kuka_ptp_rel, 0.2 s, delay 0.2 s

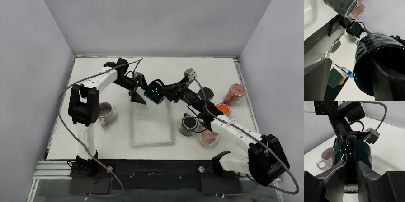R joints 30 70 37 38 -23 19, 304 -40 278, 59 80 8, 78 -55 -28, 14. L joints -17 119 95 -61 64 -35, 315 38 186, -23 -87 -44, 37 -50 79, 61. Camera -175 8 962, 51 1 -86, 0 -100 -1

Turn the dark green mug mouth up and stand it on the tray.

R: GRIP(0.0)
L: PTP_REL {A1 -0.17, A2 -0.18, A3 -0.22, A4 0.40, A5 0.00, A6 -0.22}
L: GRIP(61.1)
